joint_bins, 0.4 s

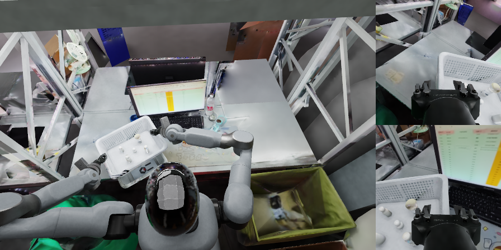R joints 10 71 -59 92 114 -24 46, 594 142 234, 57 46 -68, 48 -86 -17, 60. L joints 61 34 20 -131 -143 -21 -15, 414 461 239, 72 16 -67, 47 -83 31, 60. Camera -136 -29 1316, 57 -4 -82, -7 -100 0

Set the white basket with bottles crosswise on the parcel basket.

140 121 133 144 146 125 141 151 106 159 142 116 115 143 144 151
